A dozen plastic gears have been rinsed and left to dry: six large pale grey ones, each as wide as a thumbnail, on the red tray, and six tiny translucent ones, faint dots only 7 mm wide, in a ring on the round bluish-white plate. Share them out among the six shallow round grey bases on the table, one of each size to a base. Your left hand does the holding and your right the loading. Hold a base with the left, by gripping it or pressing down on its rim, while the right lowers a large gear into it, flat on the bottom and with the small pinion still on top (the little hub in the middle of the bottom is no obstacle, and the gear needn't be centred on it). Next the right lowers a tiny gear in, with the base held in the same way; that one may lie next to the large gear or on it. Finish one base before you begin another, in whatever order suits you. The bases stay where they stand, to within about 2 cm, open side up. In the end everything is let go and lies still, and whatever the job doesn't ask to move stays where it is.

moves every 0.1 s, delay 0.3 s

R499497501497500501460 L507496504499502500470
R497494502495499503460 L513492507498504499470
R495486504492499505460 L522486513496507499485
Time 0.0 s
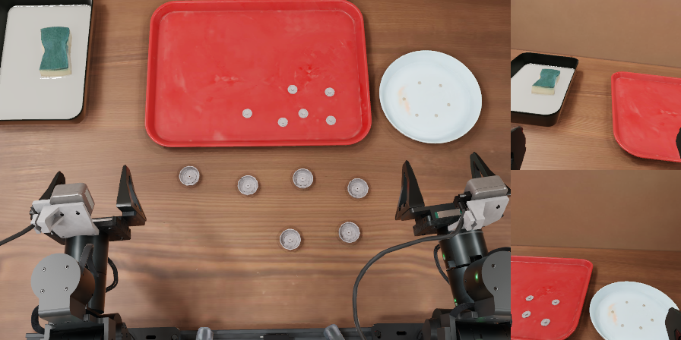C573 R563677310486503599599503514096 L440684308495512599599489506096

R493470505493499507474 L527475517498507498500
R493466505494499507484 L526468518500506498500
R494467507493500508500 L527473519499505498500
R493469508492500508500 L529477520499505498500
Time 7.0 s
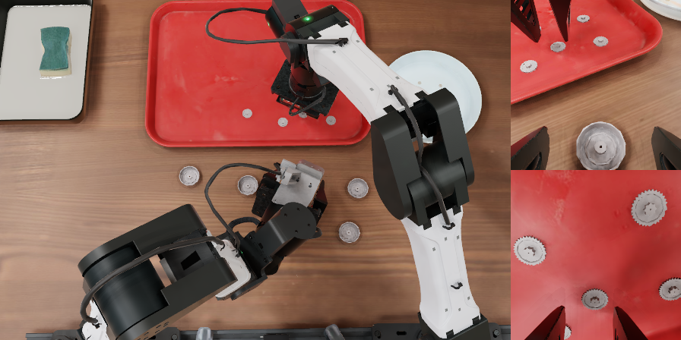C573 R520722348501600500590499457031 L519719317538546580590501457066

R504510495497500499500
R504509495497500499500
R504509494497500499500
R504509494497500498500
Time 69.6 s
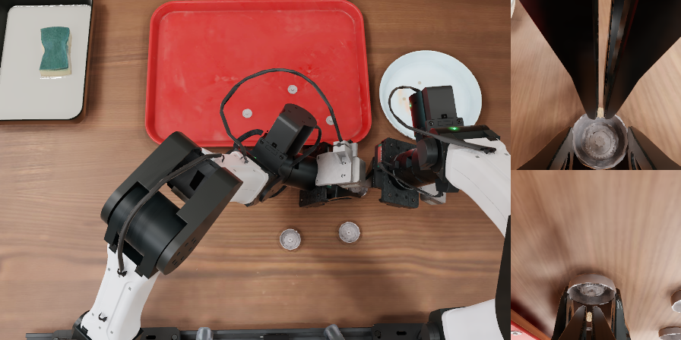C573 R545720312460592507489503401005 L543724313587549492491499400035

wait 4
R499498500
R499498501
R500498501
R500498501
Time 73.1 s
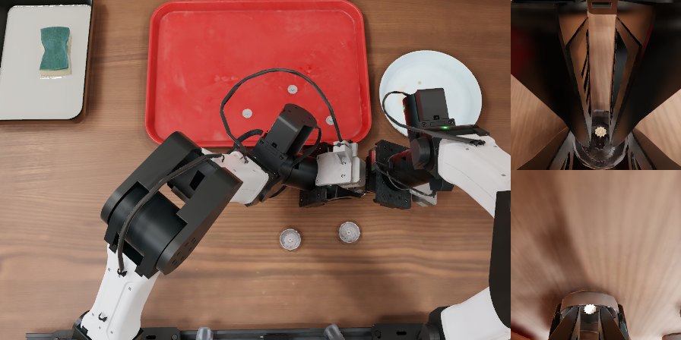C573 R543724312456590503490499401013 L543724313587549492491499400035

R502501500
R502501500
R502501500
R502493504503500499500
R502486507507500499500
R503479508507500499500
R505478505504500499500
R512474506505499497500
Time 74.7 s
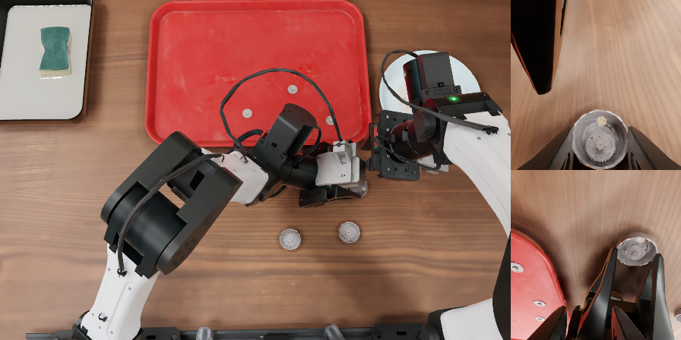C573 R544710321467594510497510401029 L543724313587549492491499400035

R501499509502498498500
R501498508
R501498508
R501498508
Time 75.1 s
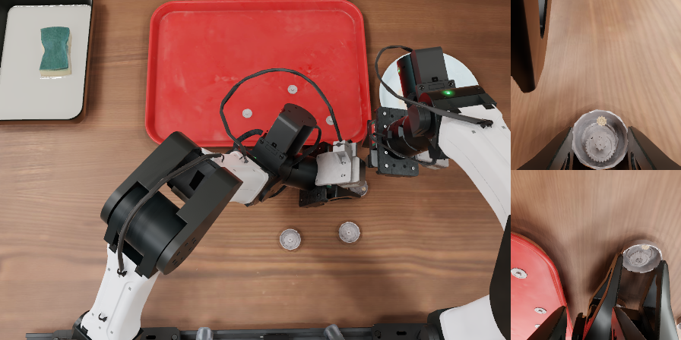C573 R544710322470595510498509400029 L543724313587549492491499400035

R501498508
R501498508
R501498508
R501498508
R501498508
R501499507
R501500504
R501500502
hold
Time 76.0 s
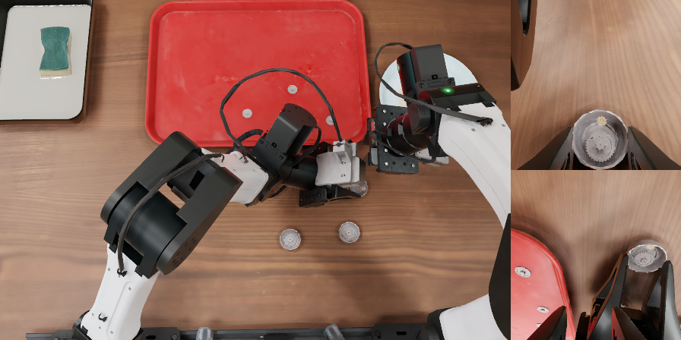C573 R544710323470595510499511401029 L543724313587549492491499400035

hold
hold
hold
hold
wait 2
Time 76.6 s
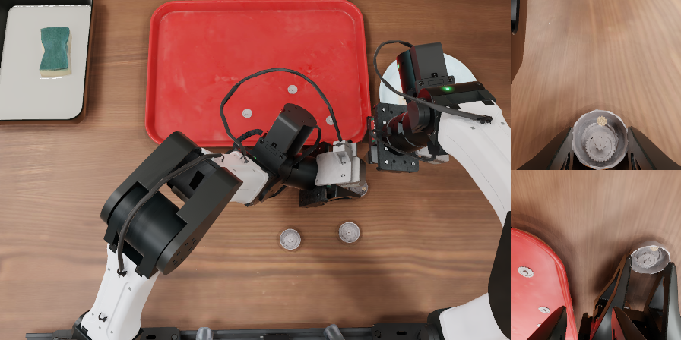C573 R544710324471595511500511401029 L543724313587549492491499400035

hold
R501500513
R501500526500500498500
R493501535499497493500
R487501536499494488500
R485502531500494487500
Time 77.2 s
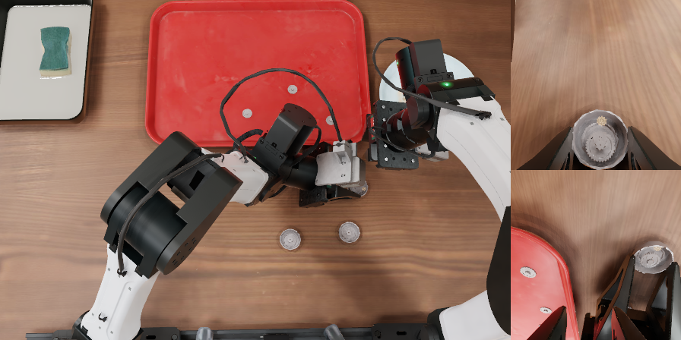C573 R544709326471595510501510401029 L543724313587549492491499400035

R481505527500493484500 L500500500500500500531
R478508525499492481500 L500500500500500500531
R481518521498494482500 L500500499499500500516
R488526515499496486500
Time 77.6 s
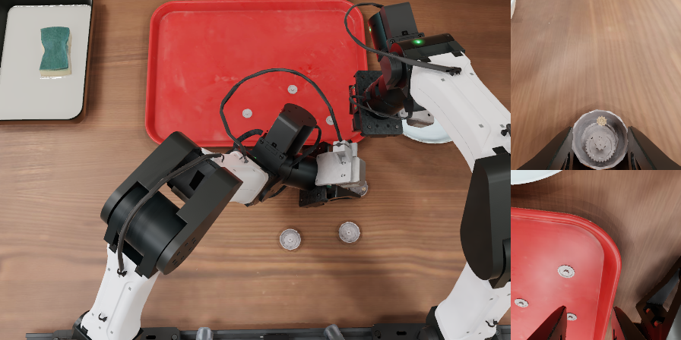C573 R540710338480598506508508401029 L543724313587549492491499400042

R499528507498500490500 L500489499
R503526504498502493500 L500479499
R502516503500502496500 L500469500
R500507503 L503460503502500498500
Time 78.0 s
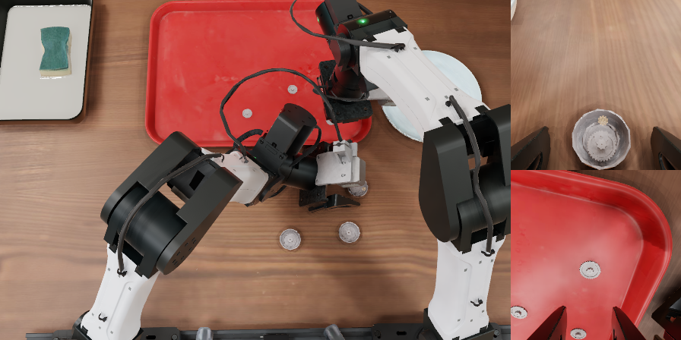C573 R533716344496600502519503402029 L543724313586550492492499400065

R499502502 L502456494504496496500
R499502501 L499456484504492495500
R499502500 L492473468501487496500
R498502500 L489493460497484499500
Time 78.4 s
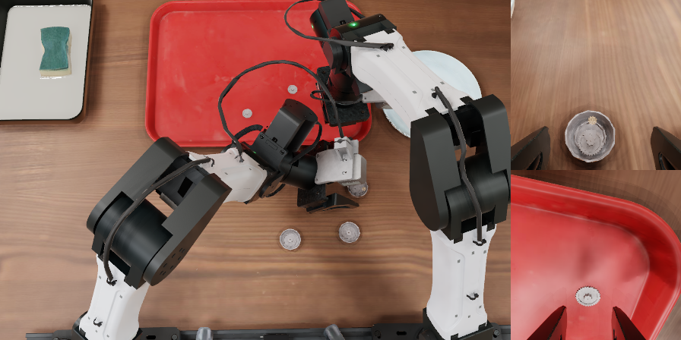C573 R534720344500600500519500402029 L542718312585552491492496400065

R499502499 L486507462494483501500
R500502499 L487509475494485502500
R500502499 L489510484495487501500
R500502499 L491511489497488500500
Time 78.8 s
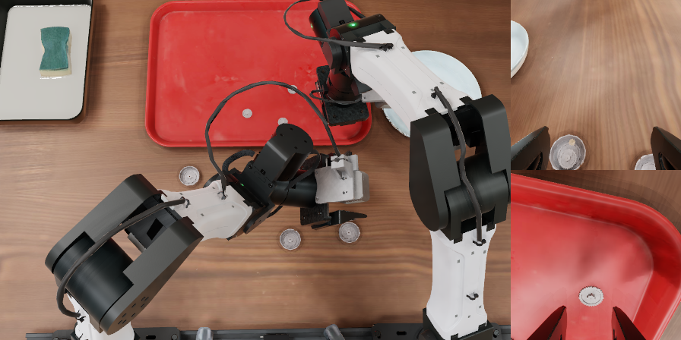C573 R533720345500600501518501402029 L541708304589545502500504400065

R500502499 L491513487497490501500
R500502499 L492513488497492501500
R500502498 L493509493497494501500
R500502498 L494510496497496501500
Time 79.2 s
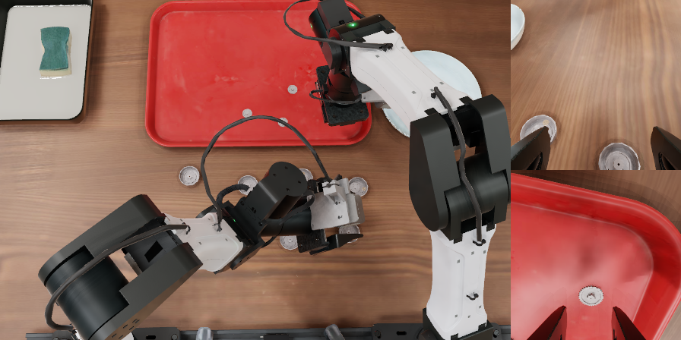C573 R533720344500600501518501402029 L539710297588546511512502401065

R500502497 L495513496497497501500
R500502497 L495516495497498502500
R500502497 L494520493497499503500
R501502497 L494520493497499502500
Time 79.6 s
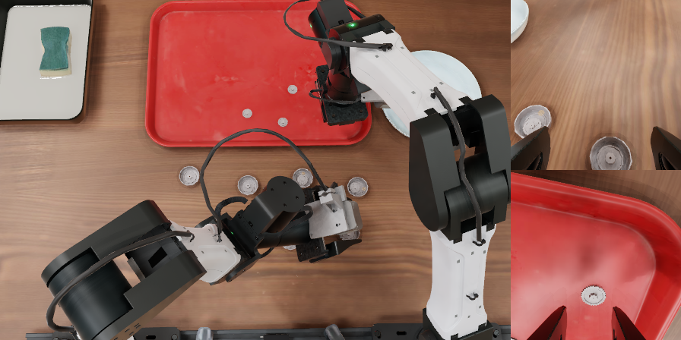C573 R533720345500600502517502402029 L538712295588545517518501402065

R501502497 L495517493497500502500
R501502497 L494515493496500503500
R501502497 L495511493497500502500
R501502497 L495510494497500502500
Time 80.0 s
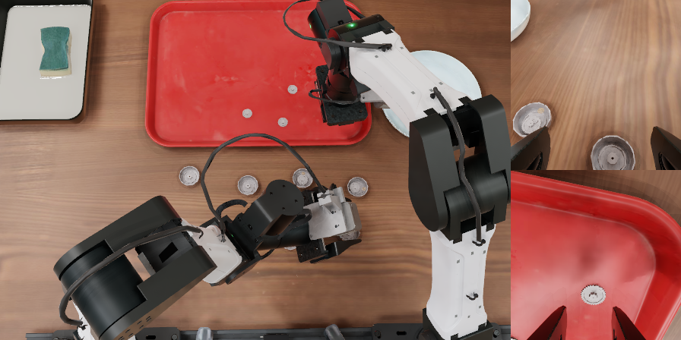C573 R533720345500600502517502402029 L538714295588544518519502402065

R501502497 L495510494497500502500
R501501497 L495510493497500502500
L495510493497500502500
L495510494497500502500
L495510494497500502500
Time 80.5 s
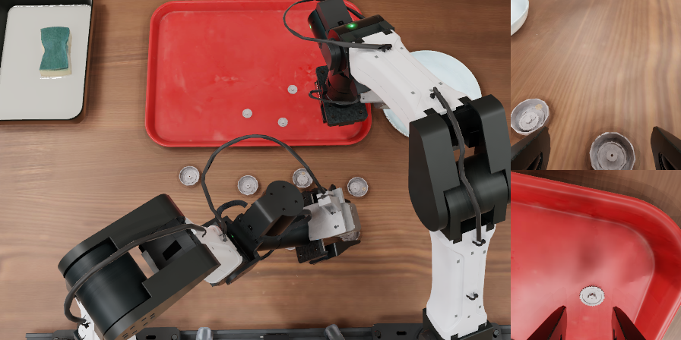C573 R533721344500600501517501402029 L538715295588545518519501402065

L495510493497500502500
L495510493497500502500
L495510493497500502500
L495510493497500502500
L495510494497500502500
L496508495
L498504497
L499502498
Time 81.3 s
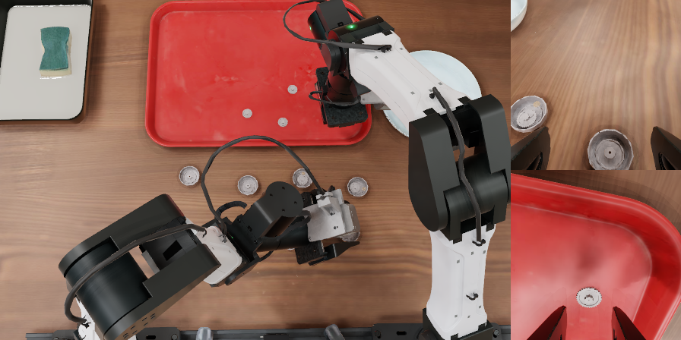C573 R533721344501600501517501402029 L537716295587546517519500402065

L499502498
L498502498
L498502498
L498502498
L499502499
L499502499
hold
L499501499
L499501499
R499502500499500501500 L501502498
R497504498498500502500 L502503498
R496507497498500503500 L503504497
R496507497498500503500 L503503498
R495509497497500503500 L502502500
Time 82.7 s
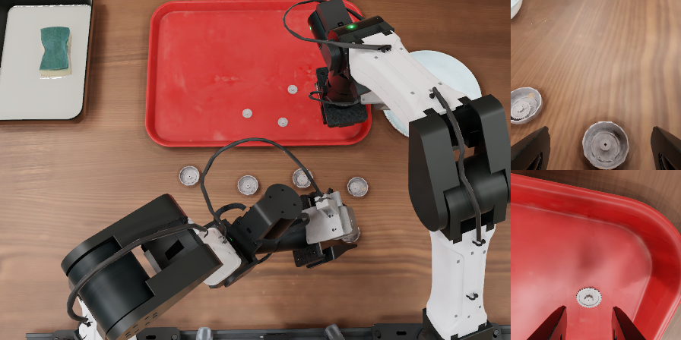C573 R533721344501600501517501402029 L537717294587547517519499402065

R494510499497500504500 L502503501
R494512499497500503500 L501502501
R495515499497500502500
R496517498496500502500
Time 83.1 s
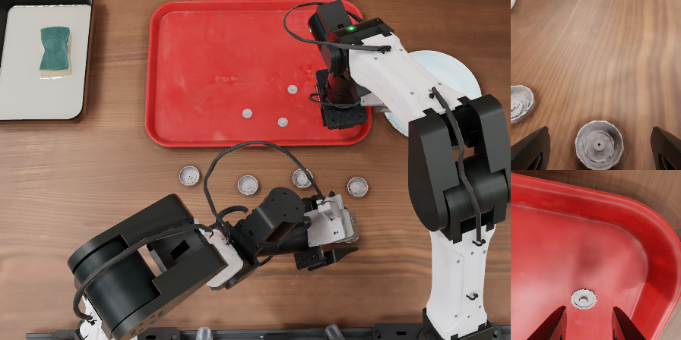C573 R533722343500600500517500402029 L538718293587547516519499402065

R497517497496500501500
R497516497496500501500
R497516497496500501500
R497516497496500501500
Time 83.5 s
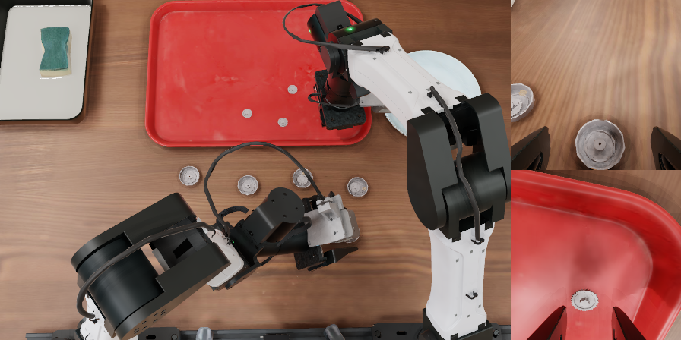C573 R533723343499600499517499402029 L538719293587547516519499402065

R498516497495501501500
R498515497496501501500
R497516497496500501500
R498517496495500501500
